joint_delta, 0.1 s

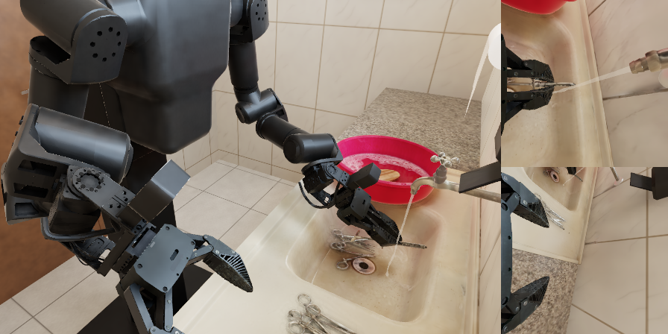R joints 19 -7 -28 -152 16 72 57, 372 -335 306, 77 22 -60, 25 -97 -2, 95. L joints 0 20 -28 -105 25 38 40, 498 182 107, 81 16 -56, 3 -97 -24, 10. Camera 496 -549 675, -44 75 -49, 86 50 0

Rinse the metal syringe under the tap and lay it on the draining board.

L491497488502497503504490
